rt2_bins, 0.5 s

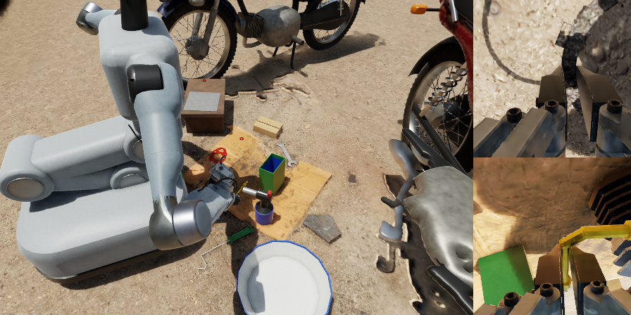R 241 -146 99, 41 51 -76, -58 79 22, 7. L 26 624 94, 0 0 -100, 97 -26 0, 10. Camera -20 -871 1109, 24 66 -71, 94 -35 0

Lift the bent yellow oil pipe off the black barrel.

0 135 129 101 124 113 139 255 128 129 100 128 128 128 255
